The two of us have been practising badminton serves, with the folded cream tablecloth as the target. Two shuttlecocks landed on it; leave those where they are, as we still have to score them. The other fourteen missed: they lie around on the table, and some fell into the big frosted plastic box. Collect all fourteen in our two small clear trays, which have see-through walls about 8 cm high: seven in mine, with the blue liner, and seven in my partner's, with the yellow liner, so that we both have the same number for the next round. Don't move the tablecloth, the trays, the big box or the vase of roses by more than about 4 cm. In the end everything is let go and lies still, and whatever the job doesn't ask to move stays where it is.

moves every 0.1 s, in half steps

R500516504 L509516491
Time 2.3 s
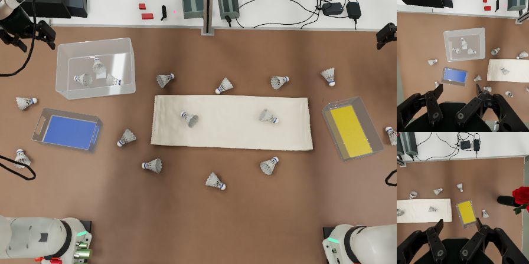C571 R651703388501600504600499496088e638642269 L374700389506600495600494504088e369643271

R501530512 L516532482
R501564523500498500500 L536566462502508501500
R501592537500494500500 L552594444504514500500
R500622547500488500473 L569618421506530501473
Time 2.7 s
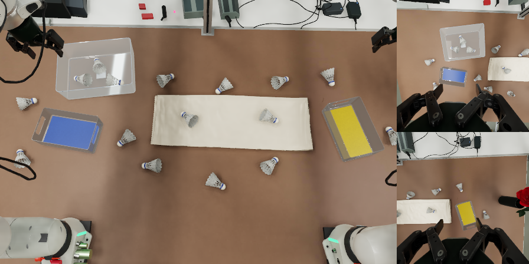C571 R651711391501600503600499497087e638643271 L378710386506600494600494500087e370642268

R500640556500484500473 L575632404506542501473
R499650558501480503476 L575636395508550502476
R498650560501478503486 L575638392509554500486
R500648561501476503495 L572638393511556501500
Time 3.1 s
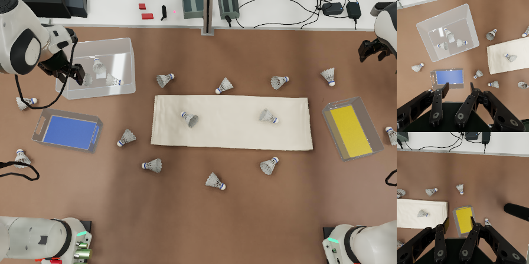C571 R651734398502600501600498506062e637647281 L390731374504600494597495476061e371641259

R502644562501476503500 L569636394511558501500
R502644562501476503500 L567636398509558500500
R502644562501476503500 L567636402509558500500
R501644564500478504500 L563640409509558500500
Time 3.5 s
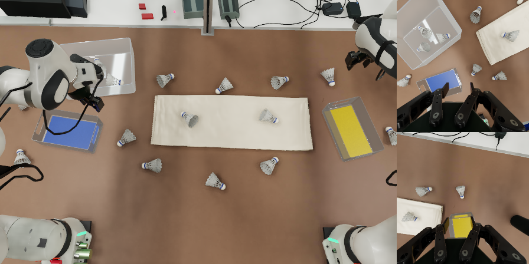C571 R651757404502600500598498518062e636655292 L401753361501600496586497450061e372640254

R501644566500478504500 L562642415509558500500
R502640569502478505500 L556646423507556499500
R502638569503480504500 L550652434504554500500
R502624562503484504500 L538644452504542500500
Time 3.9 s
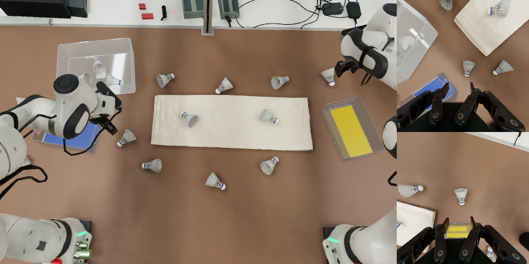C571 R651779410502600498596499527062e636665303 L409775350500600499570499428061e374641258

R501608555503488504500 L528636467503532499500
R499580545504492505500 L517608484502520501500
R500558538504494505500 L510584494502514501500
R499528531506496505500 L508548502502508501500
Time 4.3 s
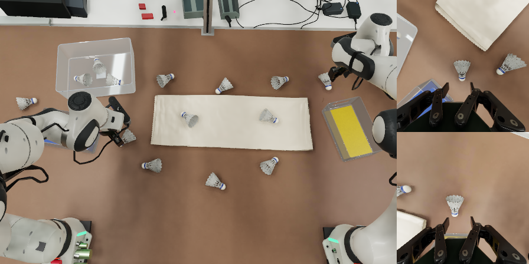C571 R651793413502600498595498530062e636673310 L412791346500600499563499422061e377643269

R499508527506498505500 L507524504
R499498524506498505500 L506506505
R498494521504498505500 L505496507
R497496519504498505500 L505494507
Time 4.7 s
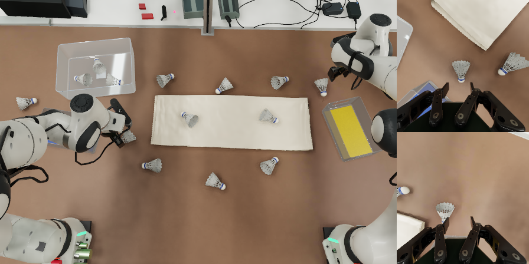C571 R652794415502600498595498531062e636674310 L412794346500600499562499421061e378644272

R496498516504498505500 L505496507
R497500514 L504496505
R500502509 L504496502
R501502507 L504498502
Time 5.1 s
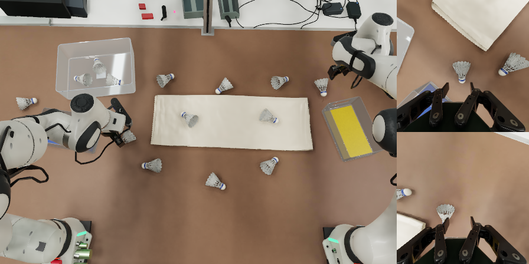C571 R651793416500600500595500531062e637675311 L412793346500600500561500421061e378644272

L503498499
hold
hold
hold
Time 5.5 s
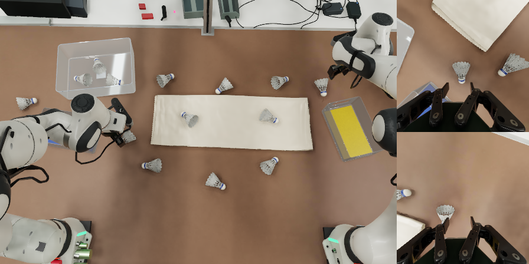C571 R651794417500600500595500531062e637675311 L413793347500600500561500421061e378644272

hold
hold
R483500480500504500500 L498510499
R469500461500508500500 L499522497500502500500
R445506433498522499500 L500542496500504500500
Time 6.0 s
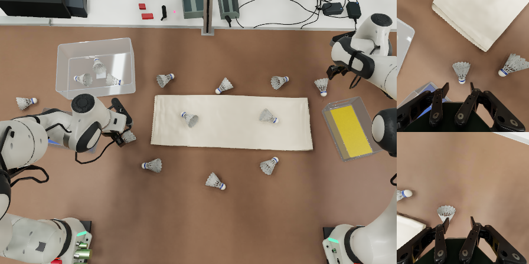C571 R649795416500600501595500530062e636675310 L413794347500600500561500421061e378644272

R426508405498534499500 L499562493
R432526406498536499500 L497572492
R452542416498532499500 L497572492
R480550435499522497500 L498564495
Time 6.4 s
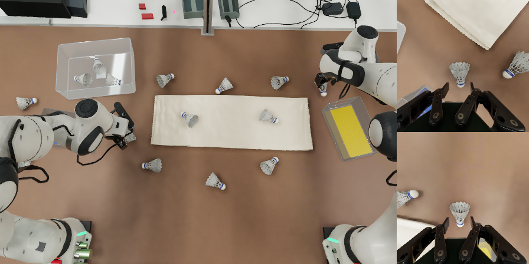C571 R638801408499600500599501517062e632672308 L413801346500600500560501420061e379646279

R502554454499516497500 L499554497
R511546470499510497500 L500542500
R510538481499508497500 L498534504
R507524486499506497500 L500524504
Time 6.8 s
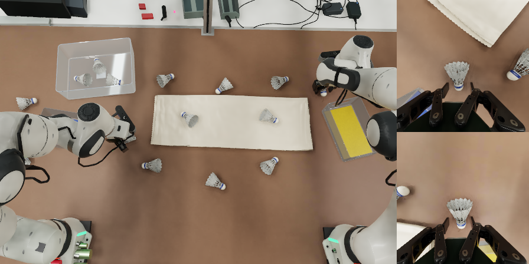C571 R638808404499600500599501513062e632673309 L413807345500600500560500420061e381648283

R506512488 L499518506
R506504489 L501514507
R505498491 L499512506
R505498491499504497460 L500510504500500500460
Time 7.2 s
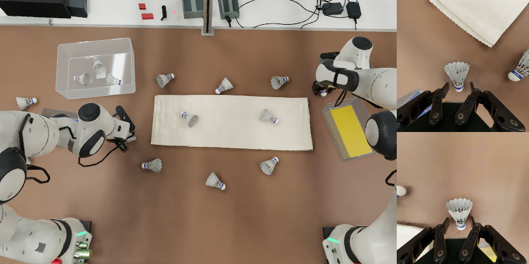C571 R639809404499600500599501512061e632673309 L413807345500600500560500420060e381649284

R506498489499502497460 L500510504500500500460
R503498490499502497460 L500510504500500500460
R500498491501500498460 L501508503498500499460
R499496493501500498460 L501506503498500499461
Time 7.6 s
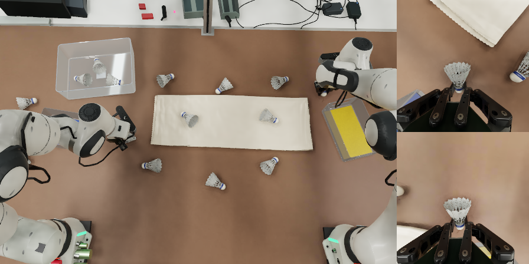C571 R639810404500600500599500511028e631673309 L413808346500600500560500420026e381649285

R499496493500500500469 L499502502500500500471
R500478491500500500476 L498478499500500500477
R500462491500500500476 L498458499500500500477
R501426489500500500476 L492408498500496500477
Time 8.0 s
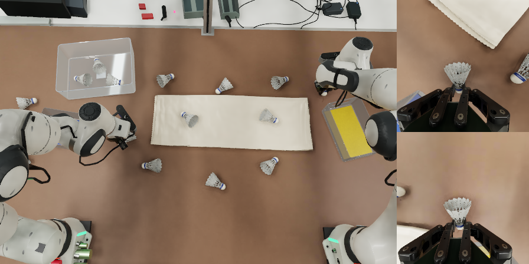C571 R639808404500600501599500511024e631672308 L413807347500600501560500420022e381649284

R500396487 L484362496498494499490
R507366470496518500490 L456326497497478501490
R513348453494534499490 L428308496499466502490
R525358427493546501490 L386330497500452500490
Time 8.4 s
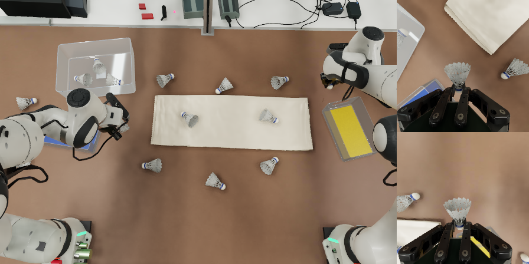C571 R641791404500600503600500500024e631664302 L408787351500600500570500428022e376643268

R534376409493552501490 L357360497500442500490
R547414380493556501490 L330412497498436499490
R557444361494560499490 L318454497496434498490
R561478349494562499490 L318496497496434498490
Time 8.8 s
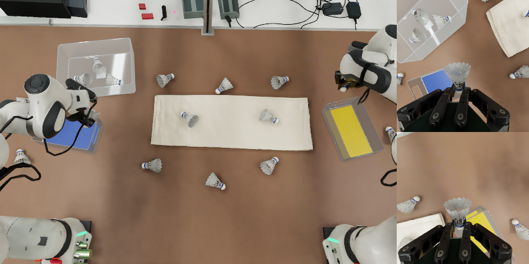C571 R648779392500600501595500469024e633653290 L383773355500600502589501454022e371640255

R562498347496562500490 L324520500496436500490
R549520372498550499490 L353550500496448500490
R537534395500538500490 L381572503497458501490
R520536431501522498490 L430578504497474501490
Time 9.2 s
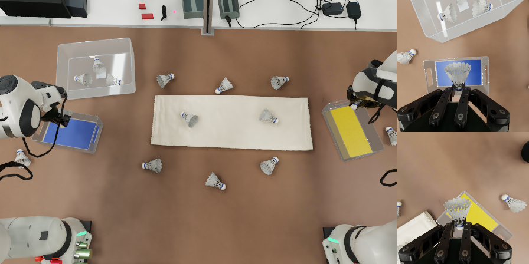C571 R657783374500600499584500445024e636647281 L360778356500600501598500480022e368641259

R508536459501512498490 L463576501497486501490
R500520482 L488552501497494501490
R498506495 L497526501
R498498504 L499506502
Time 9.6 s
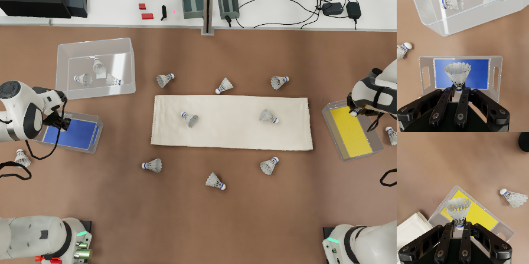C571 R658787369500600499581499442024e636647280 L357787356500600499599500484022e367642268

R497496505 L498494504
R497496505 L499492502
R496496503 L498492499
R496496503 L499494497
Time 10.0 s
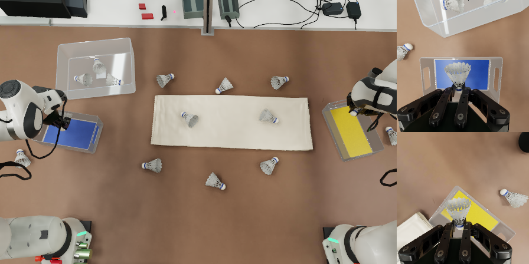C571 R658787370500600500581500442024e636647280 L357787357500600499599500484022e367642268

R498496504 L500494496
R501496503 L500494496
R502496501 L500494496
R502496501 L500496496
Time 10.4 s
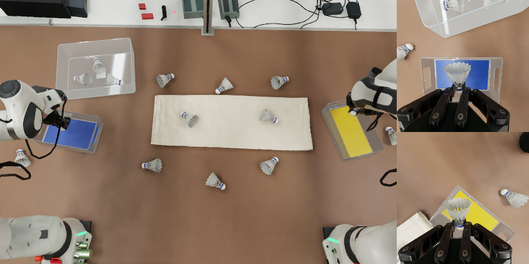C571 R657786370500600500582500442024e636647280 L357787357500600500599500484022e367642268

L500498496
L501500494
L501500494
L502500492
L502500492
L501500494
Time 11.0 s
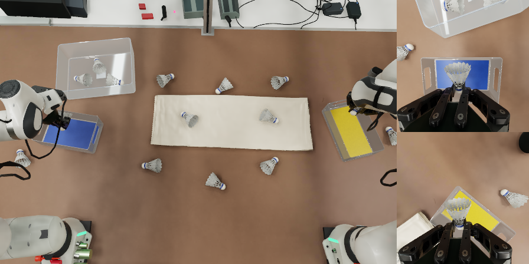C571 R657786370500600500582500442024e636647280 L357786357500600500599500484022e367642267

L500500496
hold
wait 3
R502520501 L500522504
R503540506 L501542507500502500490
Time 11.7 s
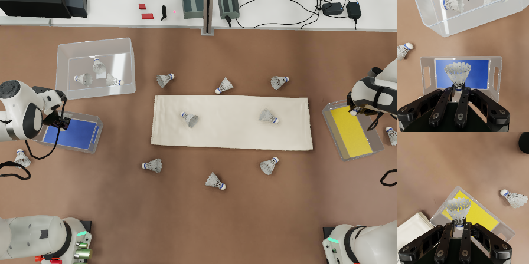C571 R657786370500600500582500442024e636647280 L357787356500600499599500484022e367642268

R505568507 L501572512
R505592512 L500596518503506499490
R505596516 L501602519
R506590519 L500596518
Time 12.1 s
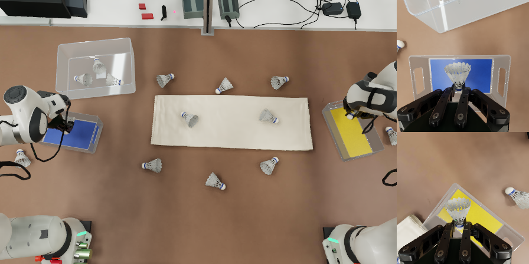C571 R657796369500600498581499441024e636650286 L358796355500600499599500483022e366644275

R506572519 L500578518
R506556519 L496560521
R506538519506498501490 L497540523
R507524517506498501490 L496526525
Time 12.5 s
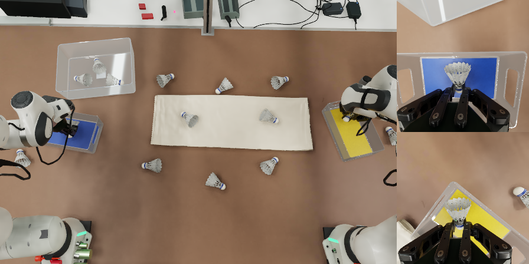C571 R657803370500600497581498441024e635654291 L358804355500600498599500483022e365647283

R506516514506498501490 L496516525
R506512514506498501490 L496514525
R504512513504496500514 L495512522504502500516
R505512512504496500514 L495514518502502501516
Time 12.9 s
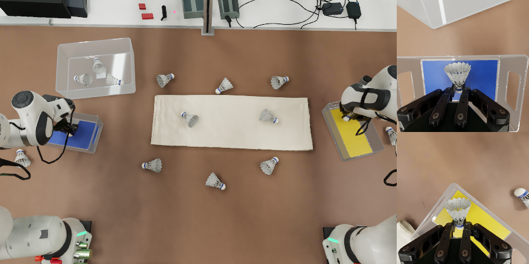C571 R658803370500600498581499442027e635654291 L358804357500600500598500483025e365648284

R504512509504496500514 L496512512500502500516
R503512506503498499508 L496508507500500500509
R503508504 L498504504
hold
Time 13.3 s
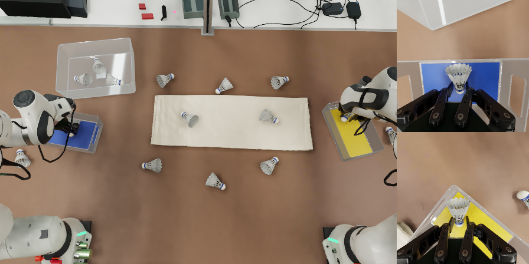C571 R658805371500600500582500443038e635655293 L358806358500600500598500482038e365649286

R499484502 L499476497
R497466501 L499454497
R498432499 L504408497
R497400492 L507366495
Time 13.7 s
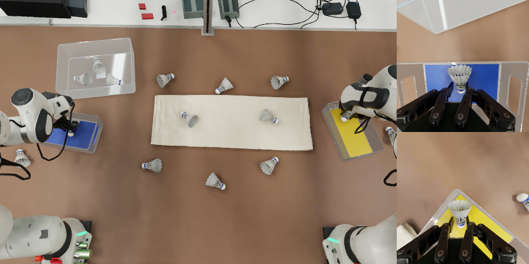C571 R658802374500600502582501443038e635654291 L357802360500600501598500482038e365648283

R484374478 L535344507498502499500
R469360464 L562336519499506497500
R439368441495506502500 L606364540500514496524
R413384421495510502500 L639394555501520494524
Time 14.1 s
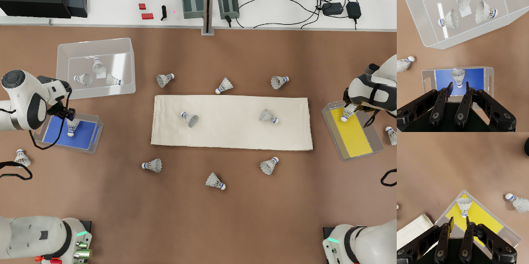C571 R654785374500600502582501443038e636647281 L365781367500600503597500477045e368643270

R388412399495514502525 L656434568502526492522
R377432386494516499525 L663464576500530491512
R370454378494516499522 L659486584500534491500
R368466377496516500513 L657500589500536491500
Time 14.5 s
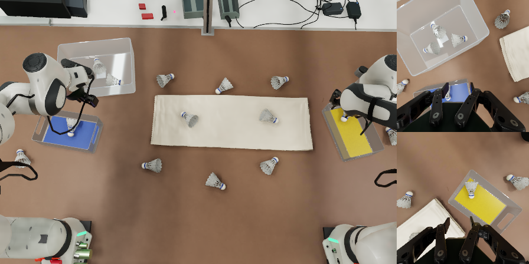C571 R635776364499600502579501438060e636641266 L389773379505600507592498461062e372644273

R372476379496518500500 L656508595499536493500
R375484380496518498500 L656510600502536492500
R380488385497518496500 L659510601502536492500
R380490389497518496500 L660508604504536493500
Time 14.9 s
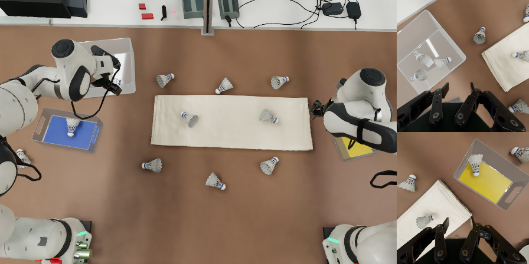C571 R614775351499600500574501433062e636639256 L412773393510599510583497444062e376649286

R382496393499518497500 L660508604504536493500
R385500397499518497500 L659508606505536496500
R386512399501520498500 L657516605505536496500
R386522404501520498500 L655522606505538498500
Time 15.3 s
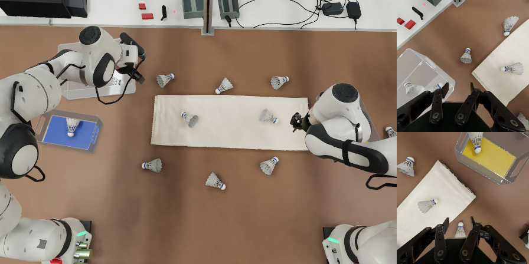C571 R594776339500600499569500428062e634638252 L436774408517598513571497430062e382659299

R396544409501520498500 L650544606507534499500
R406562417501518498500 L645562603506532501500
R433578438500514500500 L619586587504524502500
R456588454498512499500 L595600572502516501500
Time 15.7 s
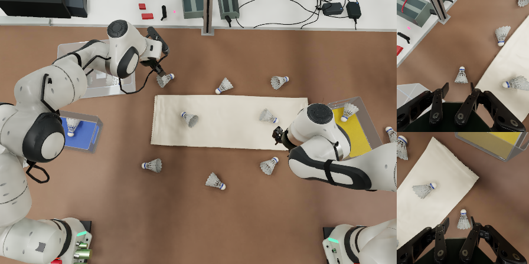C571 R579783328499600501565501424062e629639253 L456782420520597514559499420062e389673312

R481580472498510499500 L559594551499510502500
R496568482499508497500 L532578535499506502500
R500544487499506497500 L514542525
R502524488 L507512517
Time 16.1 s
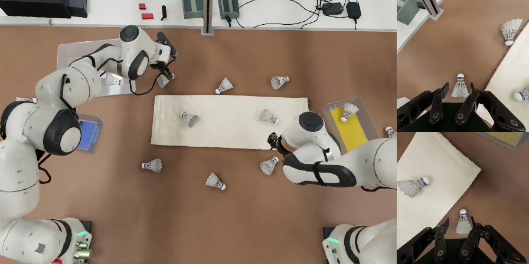C571 R577793327499600500564500423062e624641260 L461795425521597513557498418062e393686319

R501508489 L505494512
R501500489 L506486505
R501498489 L504488502
R502498492 L504492497
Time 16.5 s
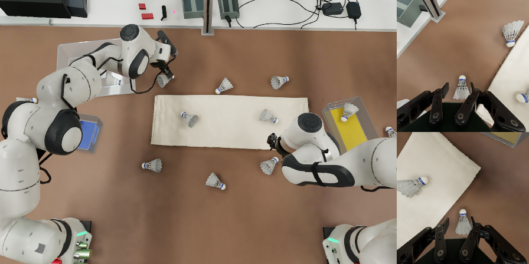C571 R576793326500600500563500422062e624641261 L462794426521597514556499417062e393687319

R504498493 L503496495
R507498495 L503498495
R509498496 L501498494
R509498496 L499498497
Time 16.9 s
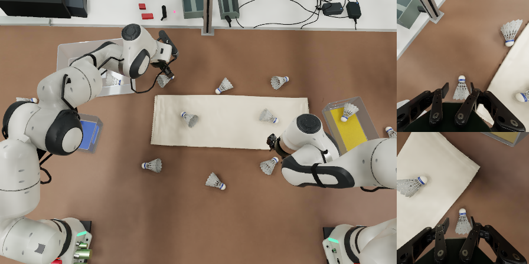C571 R576794325500600500562500422062e624641261 L462794426520597514555500417062e393687319

R508496497
R504496500
R504496500
R502496501
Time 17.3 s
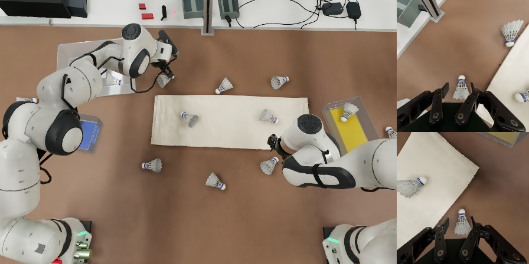C571 R577793325500600500562500422062e624641260 L462794426520597513556500417062e393687319

hold
hold
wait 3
R502518496498498499500 L503516499
R501534494498494499500 L506534501
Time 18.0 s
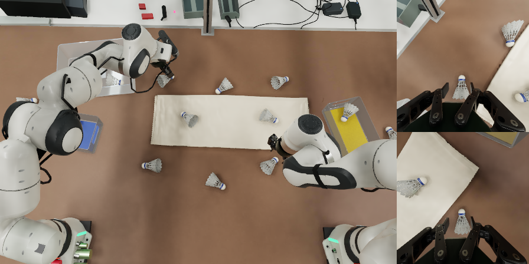C571 R577793325500600500562500422062e624641261 L462794426520597513557500418062e394687319

R501554494500492500500 L512554504
R499572497499490502500 L517570507
R497576501499492502500 L519570515
R495574504 L521562520
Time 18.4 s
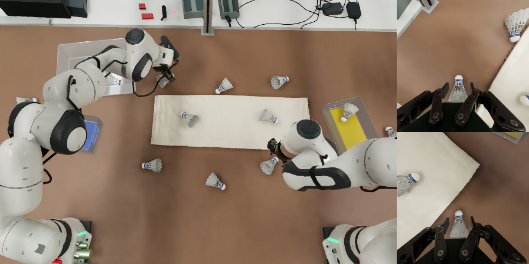C571 R578800323501600500565500424062e621643265 L463803424519598511556498417062e395691321

R494564508 L519550524505498498500
R492552511 L517538524507498499500
R491538513 L512524524507498499500
R490526515 L509514523507500499500
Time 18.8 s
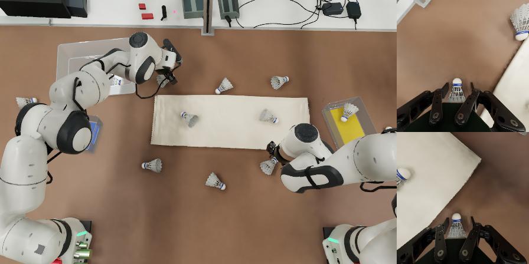C571 R579806322501600500565499424062e618645270 L465808425519598510556497418062e396696322

R489518517 L505506521507500499500
R489514517 L502504517507500499500
R490514515501498503460 L502504514507500499460
R494514512500498500460 L502506514507498499460
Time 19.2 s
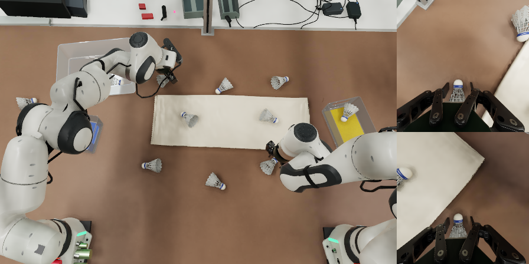C571 R578807323500600500566500425055e617646271 L465808426520597512557498418055e396697323

R496512507500498500460 L501506512504498500460
R497508505500500500460 L502506505503498499460
R497502501500500500460 L503504504501500498461
R498498499500500500469 L503500504501500498471
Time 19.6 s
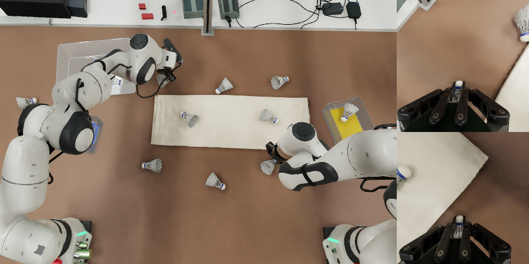C571 R577808325500600500566500425021e616647273 L465809427520597513557500418021e397697323

R499482497500500500479 L502476501500500500479
R499470497500500500480 L500454500500500500479
R502440496500500500480 L492404494500500500479
R505412494500500500481 L480360483
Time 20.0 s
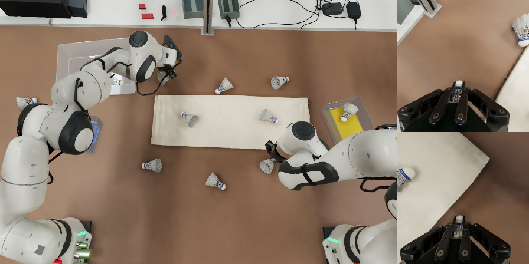C571 R576806326500600501566501425019e617646271 L466803430521597516557502418021e396695322

R519380494497496501490 L445332458
R533356493497492501490 L411322429492498503490
R558350497497482505490 L368350395487498502490
R581354497498474508490 L339382368487498502490
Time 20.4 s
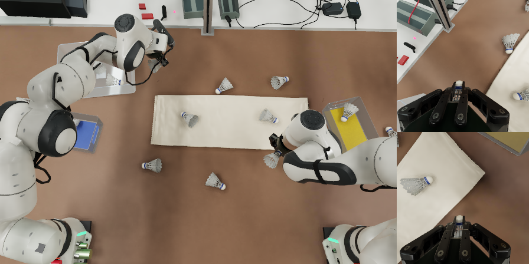C571 R579789329498600501571502429019e626640259 L457779430520596519559503420021e390679315

R607376498499468511490 L318426348487502502490
R624396495501464512490 L312458338490504502490
R636424495500460513490 L313480336493504501490
R639442494500460513490 L315492335495504502490
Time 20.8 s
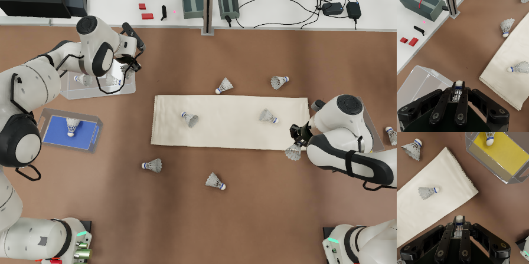C571 R596775333492600501582507444019e638638246 L430772416520597516561500421021e378661303

R638460495502458514490 L321496338
R636472499502458514490 L324496340
R633482500502458513490 L326492346499504502490
R632490502502458513490 L327492348
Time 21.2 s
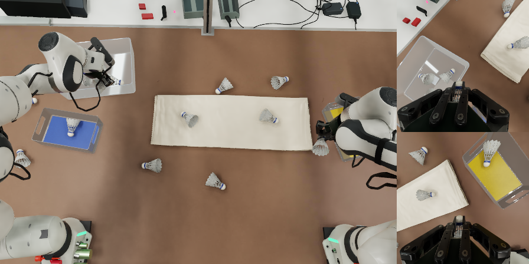C571 R617772337485599501592514462019e645638241 L403772400520597514562499421021e370650289

R631496505504456513490 L329492352502502501490
R629498511504456513490 L332492355
R628504515504458513490 L331496357
R627514521504458513490 L333498358
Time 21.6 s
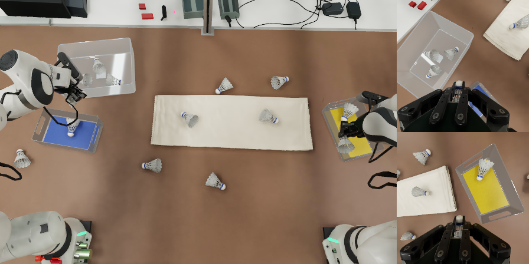C571 R637772340478597503596522484019e649639243 L376772385520597515563499422021e367645276

R618532521502464510490 L338512361501504503490
R609544521500468509490 L344522362
R581558518497476505490 L373546377
R558564515495482502490 L396562392
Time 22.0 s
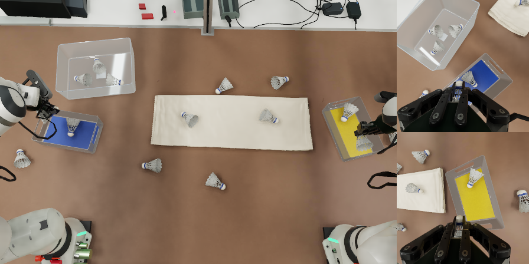C571 R654778343472596504596528499019e647639253 L350776369518597515564500423021e365643269

R531560510494488499490 L442568422
R513552505494492499490 L473568448
R504534505494496499490 L498550470
R501518503 L507534479
